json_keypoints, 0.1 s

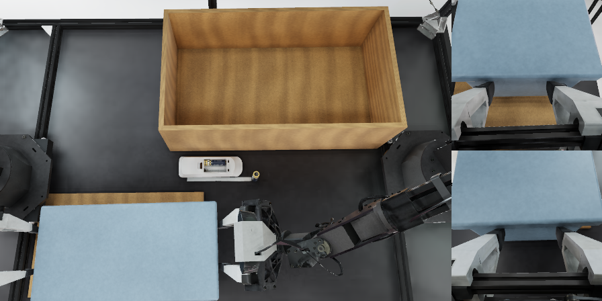R -146 -9 110, -1 78 -63, 100 1 -1, 63. L -152 337 116, -1 -76 -65, -100 -2 4, 63. Camera -159 -23 805, 28 1 -96, -1 -100 -1
{"right": {"points": [-144.4, -102.0, 185.4, -187.2, -8.9, 110.5, -104.2, -8.2, 109.8]}, "left": {"points": [-150.5, 427.5, 194.7, -193.1, 335.8, 117.8, -110.1, 337.4, 114.9]}}

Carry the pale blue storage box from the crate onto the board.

{"right": {"points": [-138.3, -110.0, 187.7, -179.4, -16.5, 112.2, -96.4, -16.1, 113.3]}, "left": {"points": [-148.1, 432.9, 191.1, -188.2, 338.6, 116.2, -105.2, 339.3, 116.8]}}
